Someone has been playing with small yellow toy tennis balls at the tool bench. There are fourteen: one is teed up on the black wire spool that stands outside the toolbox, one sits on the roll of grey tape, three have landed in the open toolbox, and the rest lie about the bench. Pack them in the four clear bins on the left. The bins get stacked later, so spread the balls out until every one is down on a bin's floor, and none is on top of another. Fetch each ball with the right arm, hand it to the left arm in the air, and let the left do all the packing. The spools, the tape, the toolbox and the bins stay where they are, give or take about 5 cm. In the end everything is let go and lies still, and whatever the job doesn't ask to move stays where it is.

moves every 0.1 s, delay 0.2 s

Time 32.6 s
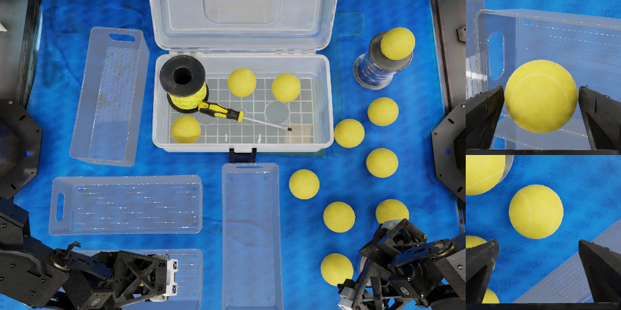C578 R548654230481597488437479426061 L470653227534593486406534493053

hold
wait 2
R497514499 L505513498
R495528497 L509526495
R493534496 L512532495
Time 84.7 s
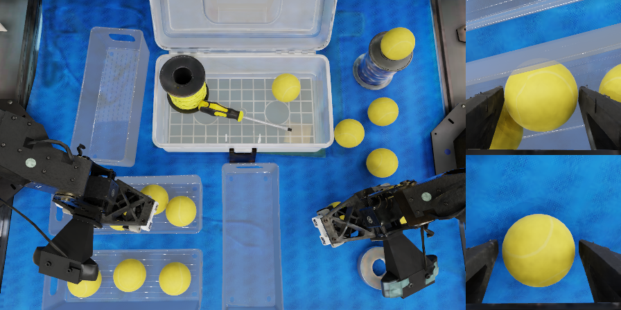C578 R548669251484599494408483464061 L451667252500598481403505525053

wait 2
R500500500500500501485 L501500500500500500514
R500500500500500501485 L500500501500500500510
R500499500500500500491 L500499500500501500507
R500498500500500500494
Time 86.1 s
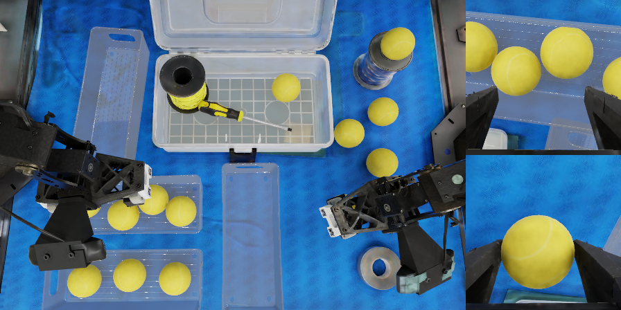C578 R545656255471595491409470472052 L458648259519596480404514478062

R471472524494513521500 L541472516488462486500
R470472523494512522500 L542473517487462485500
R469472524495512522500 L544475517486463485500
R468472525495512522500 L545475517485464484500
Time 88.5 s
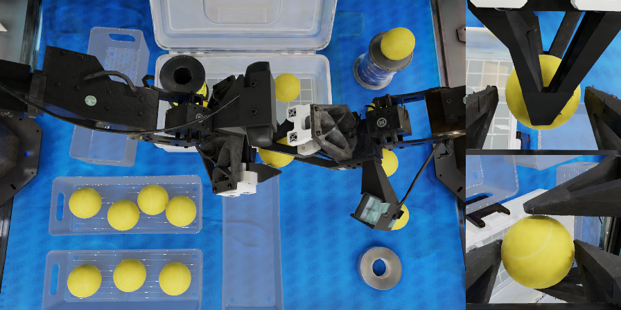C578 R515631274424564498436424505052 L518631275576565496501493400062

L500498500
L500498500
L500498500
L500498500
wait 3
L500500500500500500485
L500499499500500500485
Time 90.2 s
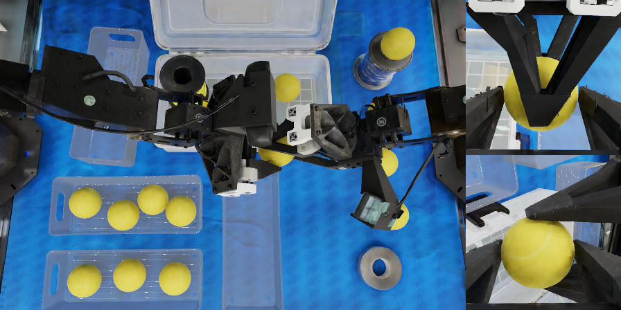C578 R515631274423564498436424505052 L518631275576565496501493400053

hold
R501500499500500501514 L500500500
R501499499500500501510 L499500501
R516496502500500499507 L489505497501499502500
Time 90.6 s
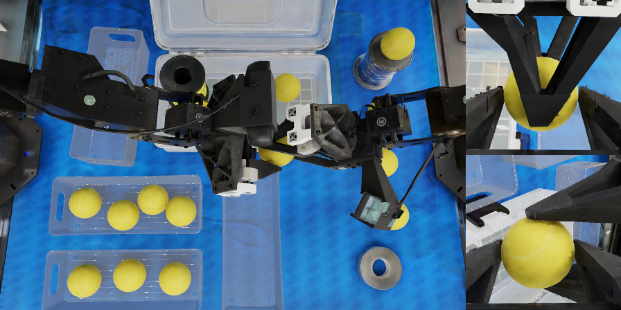C578 R514630274423564498436423505057 L518631275576565496501493400053

R531491505501501497500 L478510494502499505500
R553502515501503490500 L476519482507497515500
R569517524502506484500 L480526470512495524500
R576528532501509478500 L487528466518495528500
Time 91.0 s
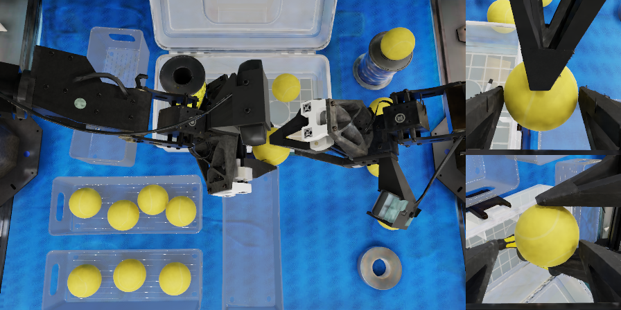C578 R526628277427568500432427506061 L512633272569572502507496400053

R577533533501511475500 L491529469520495530500
R577538533499513473500 L494529474522494529500
R577540532498515472500 L495530477523494529500
R572541530496517475500 L496530480523495525500
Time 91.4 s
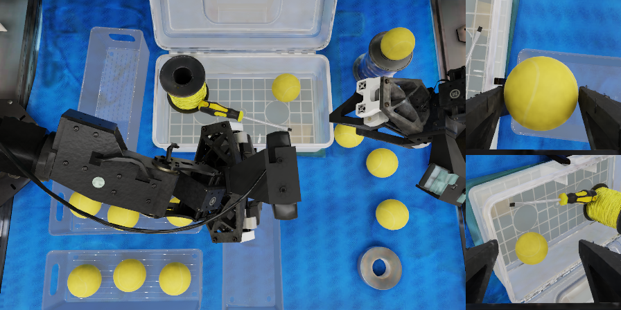C578 R549636287445583507418445514061 L510640262544587521510518402053

R568541528495519478500 L496530482521497522500
R553538522496517484500 L498529490518497517500
R540536516496515488500 L499529498515497514500
R524524508497508492500 L499519501510498509500
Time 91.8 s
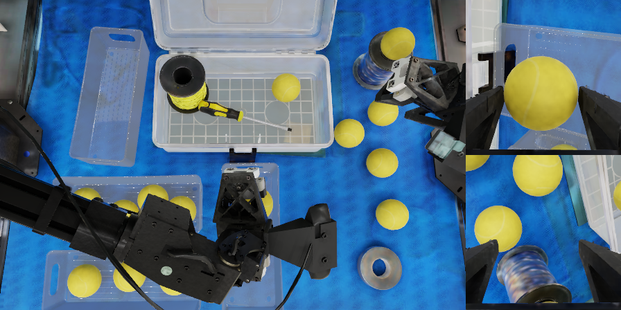C578 R572649298470594513413467538061 L509651256517587545506545411053

R514515502498503494500 L498510502505499505500
R508510499499500496500 L498504501503500502500
R507509498499500496500 L498503500
R507508498499500496500 L498503501
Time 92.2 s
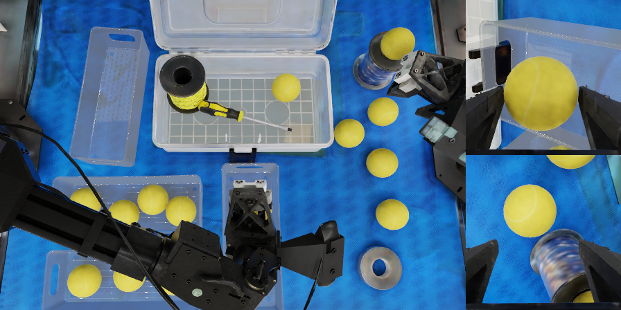C578 R575652299473595513415470543061 L510654256512586550505549413053

R506508498499500496500 L498503501
R505506498 L498502500
R503503499 L498502499
R502502499
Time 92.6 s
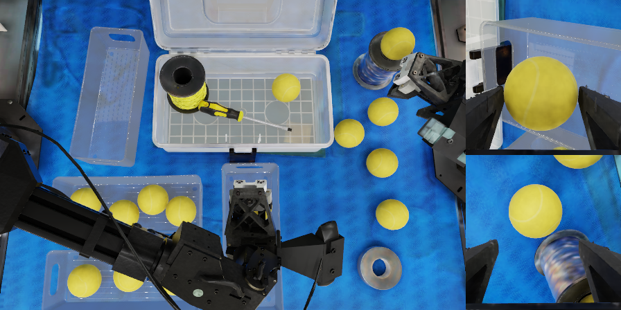C578 R576654299476596513414473543061 L509654256512585551505551414053

hold
hold
hold
hold
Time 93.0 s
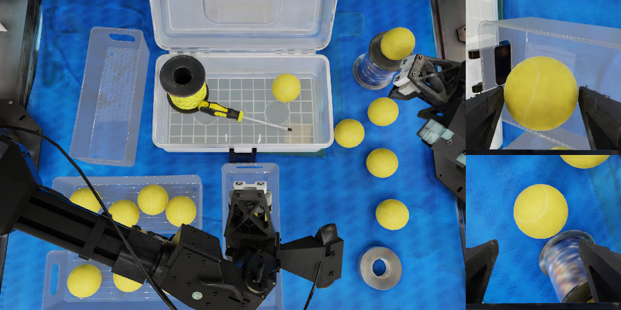C578 R576655299477596513414474543061 L509655256512585551504551414053

R496514501 L497512508499499501500
R491527503 L494525516498499501500
R490534504 L497531520
R491534504 L502530523498497500500
R493525503 L506523518
R495518503 L507517513
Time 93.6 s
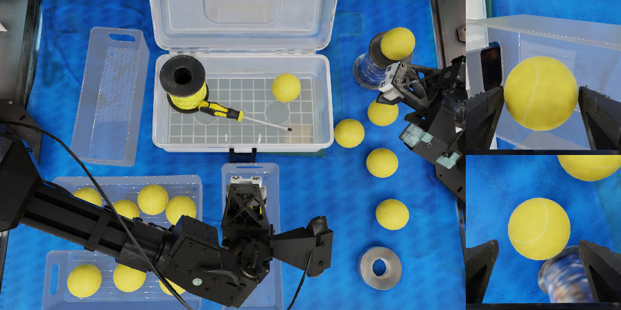C578 R573665300477597512413474543061 L508664260511586550503550413053

R497509501 L505510507
R499503501 L504503503
L504498503
L504498503
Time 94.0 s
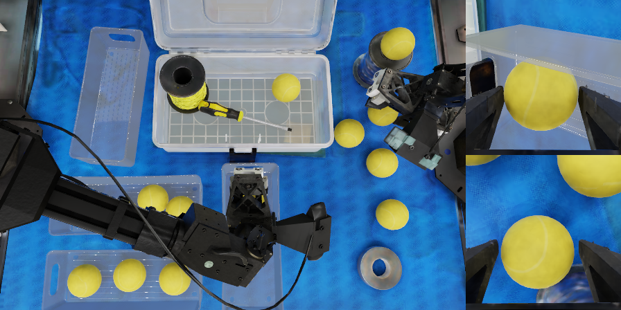C578 R572670301477597512414474543061 L509669263509586550503550413053

L504498502
L504498503
L503498503
L501499502
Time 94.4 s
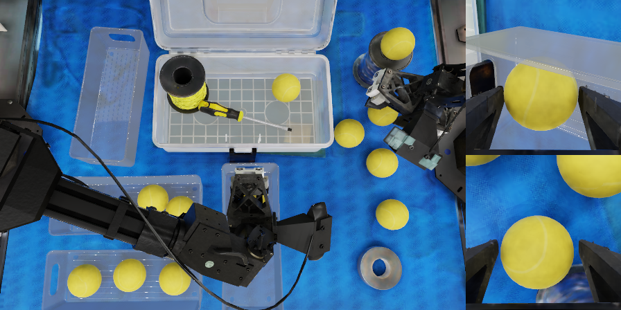C578 R572670301477597512414474543061 L510668263510586550504549413053

hold
hold
hold
hold
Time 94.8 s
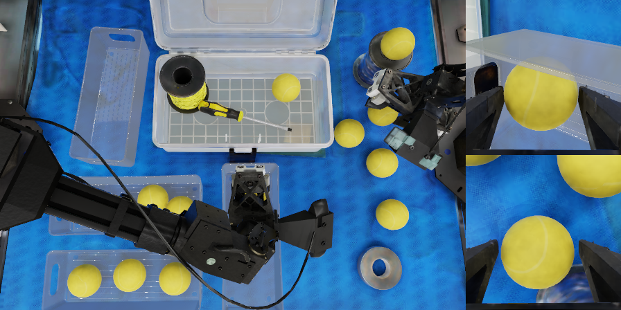C578 R572669301477596512414474543061 L510668264510586550505549413053

R500500500500499501485 L501499499500500500514
R501500499500499500485 L501499499500500500510
R500499500500501500491 L499500500500500500507
R500499500500501500494 L499500499
R503485498500500501495 L497490494500502500500
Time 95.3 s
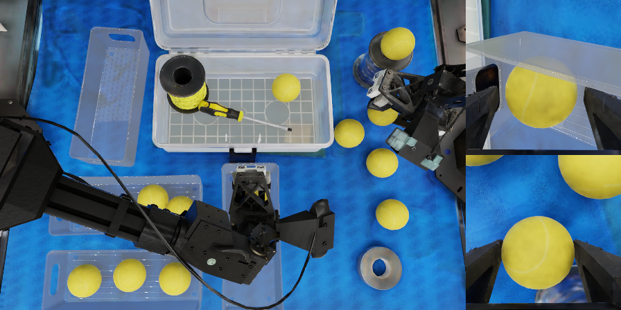C578 R572669301477596512413474542052 L510668263510586549505549413062

R505470496500500502495 L496480489499503499500
R494453487502493507505 L493465492492504491500
R480441480504487512500 L491453494484505482500
R459443470505481517500 L491451501479505476500
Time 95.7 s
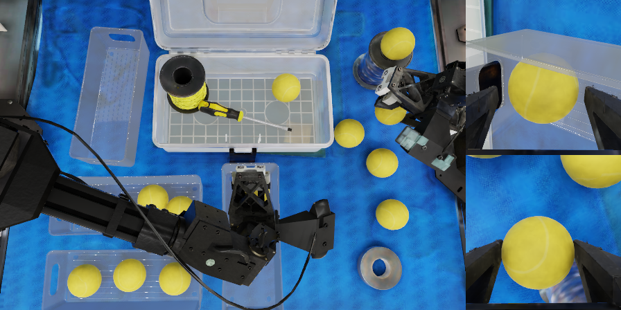C578 R574661299474596513414471542052 L509664262513587547505547412062

R446452465504479520500 L491456508478504474500
R435461463502481523500 L491463513479505474500
R429466464501484525500 L491465514480506474500
R426472464499487524500 L491466513481508474500
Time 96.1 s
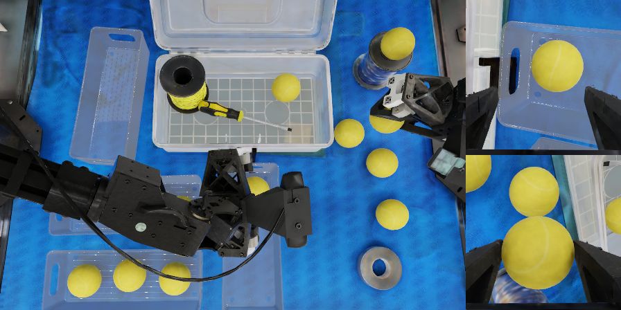C578 R558645288451587508415450518052 L507648264542588523510521403062

R424475464498488524500 L492464515482509473500
R428477468498492520500 L502464516485507476500
R432478472497494517500 L510466518488504480500
R443476480498496512500 L523482511493501489500
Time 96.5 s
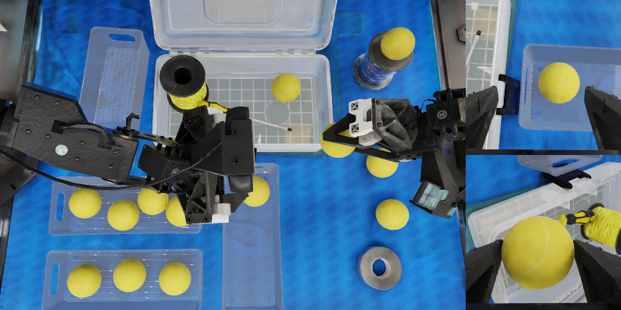C578 R531638275429570498430429507052 L507633270571570498501496400062

R453476489499499507500 L533496504495499495500
R471480495499500504500 L536503498
R485486496499499503500 L533505497
R492490497 L521503499
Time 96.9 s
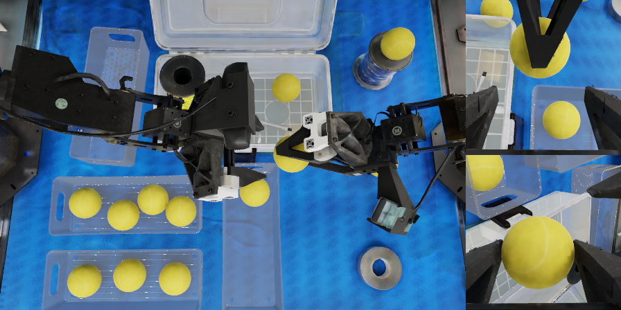C578 R519633272425566496434425506052 L515630272576565495501491400062

R494491498 L510503499
R494491498 L505502499
R494491498 L504502499
R496493499 L503501499
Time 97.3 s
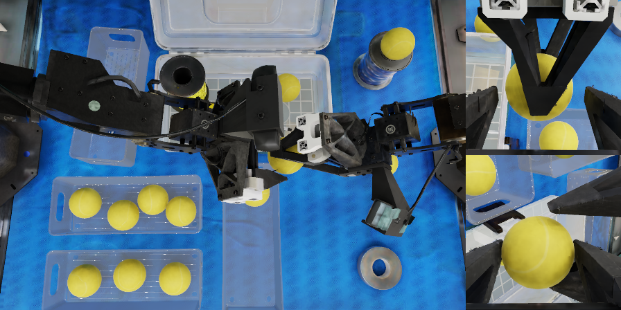C578 R518632272424565495435424506052 L519630272576565495501490400062

R497495499 L503501499
R499497500 L502501499
R499498499
hold
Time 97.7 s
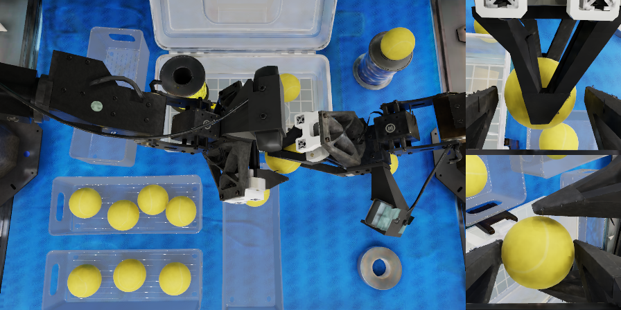C578 R517631272423564495436424506052 L520631272576565495501491400062

hold
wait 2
L500500500501500500485
L500500500501500500485
L500500501500500500492
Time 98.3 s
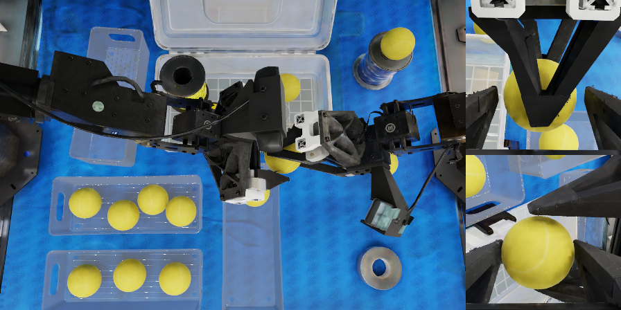C578 R517631272423564495436424507052 L520631272576565495501491400054

L500500500500500500494
L500500500500500500494
L500500500500500500494
R500500501500501500514 L500500499500500500504
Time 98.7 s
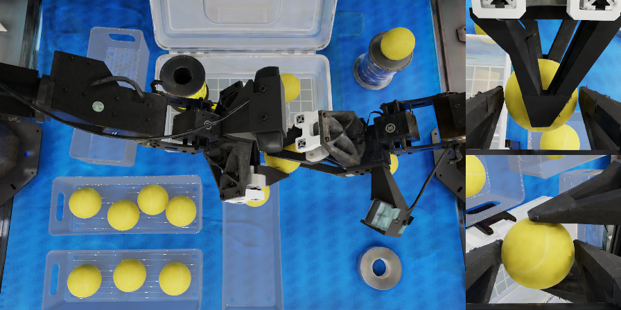C578 R517631272423564495436424507052 L520631272576565495501491400053

R501499501500501500510
R514494499501499499507 L488506494498502502500
R528490497501498497500 L476509489497503504500
R550502490503494490500 L473518472491509513500
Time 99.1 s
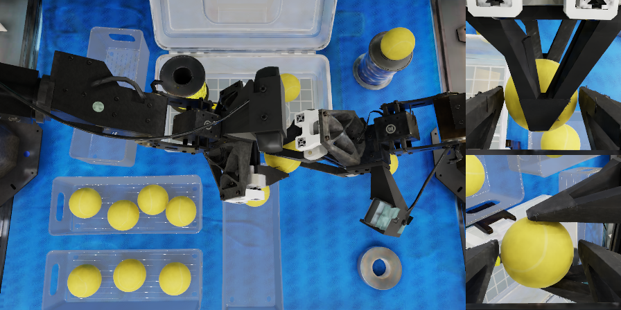C578 R518630272423564496436423507061 L520631272576565494500491400053

R566518484504491484500 L476521454487515521500
R575531479506486478500 L481523446482516528500
R577537478507484474500 L486523445481515531500
R577542479509482472500 L488523447483513533500
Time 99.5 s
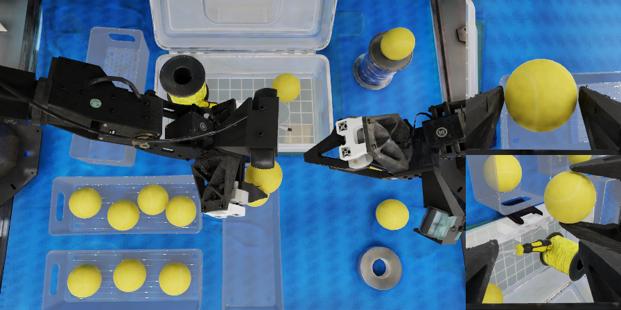C578 R536630267433573491427432497061 L512638260558578476490478403053

R576543478510480472500 L490522448485512533500
R570543480510478476500 L490522449487510532500
R565543483510477479500 L491520450489509530500
R551540488509481484500 L492520458492508524500
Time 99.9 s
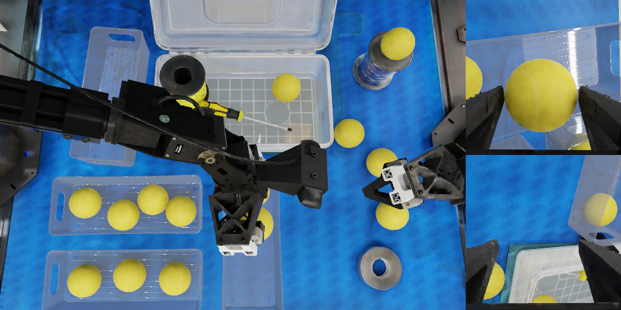C578 R563643257462591485414459469061 L509649241515587453492454412053

R539538491507485488500 L492518463494507518500
R523527498505491492500 L494509477496504510500
R513517502504496495500 L496501488498502505500
R508511505503500496500 L498496495
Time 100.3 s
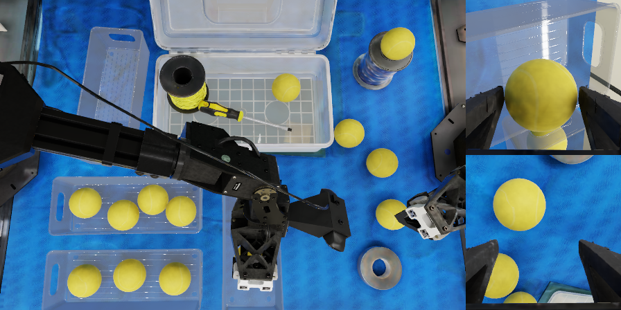C578 R574651252473595485417469454061 L507655231495585448496448415053

R507510505503500496500 L498495497
R507510505503500496500 L498496498
R507510505503500496500 L498496498
R505507504502500497500 L499496498
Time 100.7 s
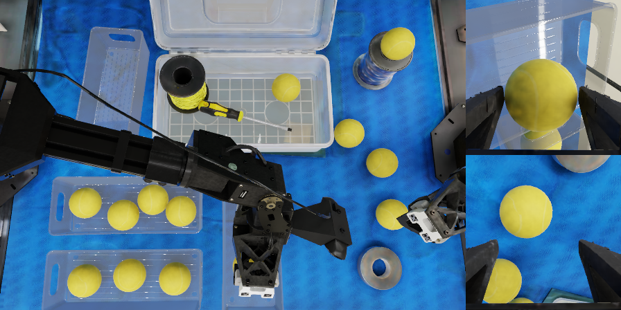C578 R574653253475596486417471453061 L507655230494585448496448415053

R503504503 L499496499
R502502502 L500497499
R501501501 L500497499
L500497499
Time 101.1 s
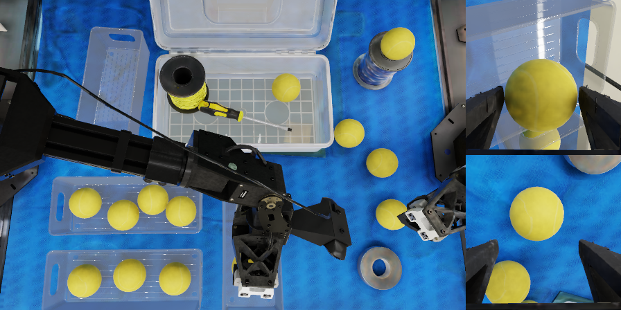C578 R575654253477596487416473453061 L507655230493585448497447415053

L500498499
L500498499
L500498499
L500498500
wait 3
R497514499 L497511494
R493528498 L493523488500499499500
R491534496 L493531483
R491535497 L494534482
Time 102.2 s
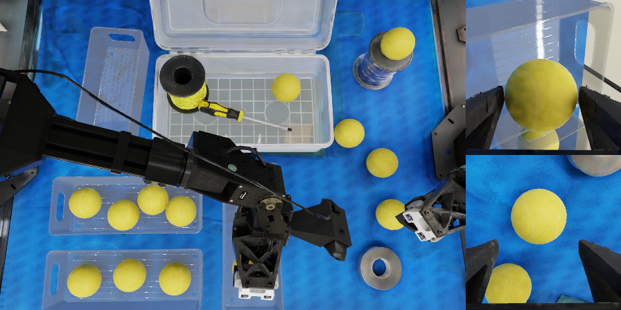C578 R574660252477597487417474451061 L506658227495585447497447415053

R494526498 L498531486
R495518499 L499529490
R497509500 L500520496
R499504501 L500514499
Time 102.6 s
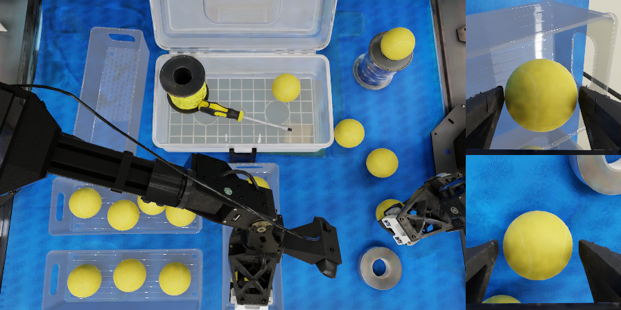C578 R572669251478597487417474451061 L506664222496585447496447415053

L500511501
L499510501
L499510501
L499510501
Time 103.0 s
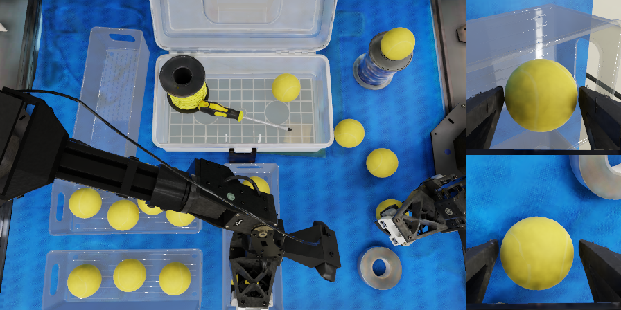C578 R572670251477597487417474452061 L506665222495585447496447415053

L499507501
L499505501
L500503501
L500502500
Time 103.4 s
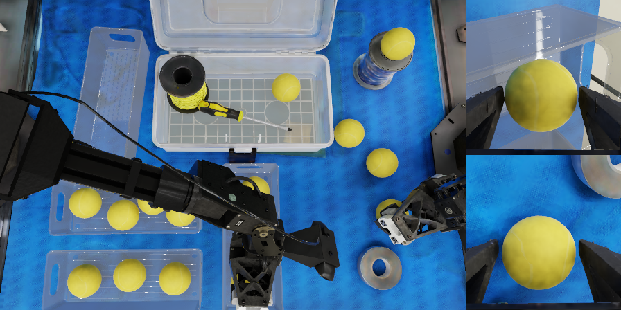C578 R572670252477597487416474452061 L506667222495585447497447415053

hold
hold
hold
R499499499500500501485 L500499501500501499514
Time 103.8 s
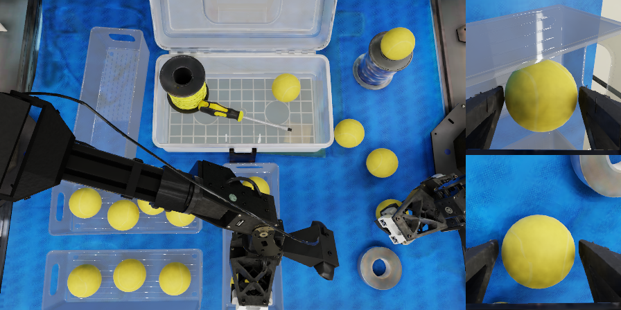C578 R572670252477596487416474452061 L506667222494585447497447415053

R500499500500500501485 L500499501500500500510
R500499500500500500491 L500499501500500500507
R501499500501500500495 L500498501
R500484502500501501495 L500487509501498498500
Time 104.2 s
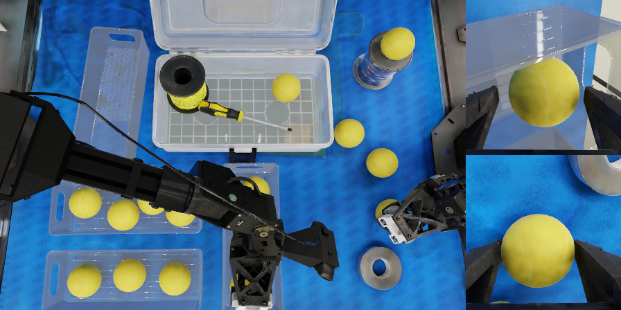C578 R572669252476596487416473452052 L506667222494585447496447415062

R499470503499502502495 L501474517501497497500
R474458505495512508505 L499458532503494485500
R449453507490521514500 L496448546506491474500
R431453509487526520500 L496448550509488466500
